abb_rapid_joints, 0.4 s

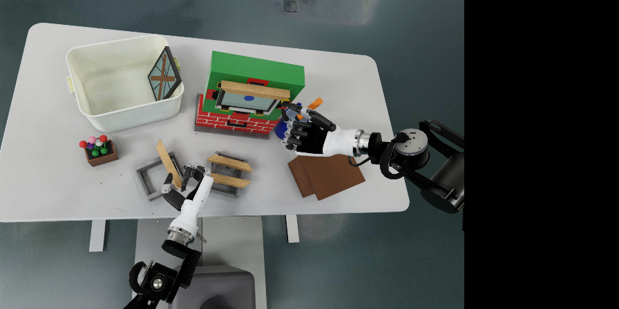R joints 80 -39 0 83 75 -23 -22, 486 -57 231, 78 60 14, 12 8 -99, 25, tips -64 122 175, -73 169 192, -67 123 143, -86 121 132, -107 126 124. L joints 13 3 -57 -113 -100 -10 -16, 364 169 85, 68 49 -54, 52 -85 -11, 32, tips 31 112 191, 33 180 200, 40 128 150, 61 130 141, 82 136 135. Camera 195 170 748, 31 -19 -93, 0 -98 20
T_ROB_R: MoveAbsJ [79.9,-38.9,-0.5,82.6,75.4,-22.6,-21.5], vmax, fine, tool0;
T_ROB_R: g_MoveTo 25.2;
T_ROB_R: Set_thumb [-64.0,122.4,174.8];
T_ROB_R: Set_index [-72.8,169.2,191.9];
T_ROB_R: Set_middle [-66.5,122.9,143.1];
T_ROB_R: Set_ring [-86.4,121.2,132.4];
T_ROB_R: Set_little [-107.2,125.8,123.9];
T_ROB_L: MoveAbsJ [13.4,3.4,-56.6,-113.3,-99.7,-9.9,-16.2], vmax, fine, tool0;
T_ROB_L: g_MoveTo 32.4;
T_ROB_L: Set_thumb [30.9,111.7,190.7];
T_ROB_L: Set_index [33.0,179.9,200.1];
T_ROB_L: Set_middle [39.8,128.4,149.8];
T_ROB_L: Set_ring [60.5,130.2,140.8];
T_ROB_L: Set_little [81.5,135.6,134.6];

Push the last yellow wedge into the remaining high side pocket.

T_ROB_R: MoveAbsJ [73.0,-39.5,4.7,89.9,88.3,-21.7,-7.4], vmax, fine, tool0;
T_ROB_R: g_MoveTo 30.1;
T_ROB_R: Set_thumb [-63.8,122.9,174.6];
T_ROB_R: Set_index [-72.7,168.3,191.8];
T_ROB_L: g_MoveTo 37.8;
T_ROB_L: Set_thumb [31.0,112.6,190.7];
T_ROB_L: Set_index [33.0,179.6,200.1];
